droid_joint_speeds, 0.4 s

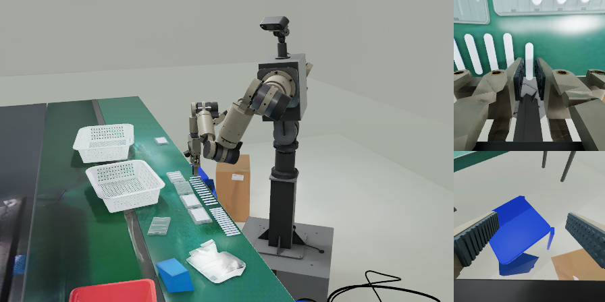R joints 118 -88 69 83 -10 -58 -153, 581 -437 14, 76 -2 -65, -3 -100 -1, 76. L joints -122 -93 147 -103 -23 119 -100, 407 252 28, 0 0 -100, 56 -83 0, 14. Base. Head 50 48. Camera -247 2048 832, 25 -91 -34, -96 -27 0

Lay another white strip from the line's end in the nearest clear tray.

[0.00, 0.00, 0.00, 0.00, 0.00, 0.00, 0.00, 0.00, 0.04, 0.02, 0.02, 0.04, 0.04, -0.08, 0.02, 0.80, 0.000, 0.000, 0.000, 0.00, 0.00]
